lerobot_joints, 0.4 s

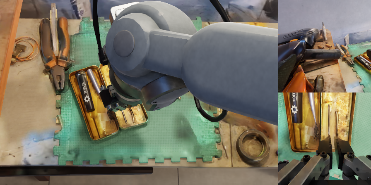R joints 19 73 -86 72 140 -37 42, 528 -19 41, 9 4 -100, 34 -94 -1, 9. L joints 102 -64 -28 -127 -19 6 -9, 419 224 221, 96 -11 -27, -12 -99 -2, 100. Camera 297 1 705, 36 -6 -93, -2 -100 6
{"right_j1.pos": 18.5, "right_j2.pos": 73.4, "right_j3.pos": -85.9, "right_j4.pos": 71.8, "right_j5.pos": 140.1, "right_j6.pos": -37.4, "right_j7.pos": 41.7, "right_grip.pos": 9, "left_j1.pos": 101.6, "left_j2.pos": -64.5, "left_j3.pos": -27.8, "left_j4.pos": -126.7, "left_j5.pos": -18.6, "left_j6.pos": 6.3, "left_j7.pos": -8.7, "left_grip.pos": 100}

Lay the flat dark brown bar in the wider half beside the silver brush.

{"right_j1.pos": 22.3, "right_j2.pos": 70.7, "right_j3.pos": -91.1, "right_j4.pos": 64.7, "right_j5.pos": 132.0, "right_j6.pos": -38.1, "right_j7.pos": 27.3, "right_grip.pos": 8, "left_j1.pos": 101.6, "left_j2.pos": -64.5, "left_j3.pos": -27.8, "left_j4.pos": -126.7, "left_j5.pos": -18.6, "left_j6.pos": 6.3, "left_j7.pos": -8.7, "left_grip.pos": 100}
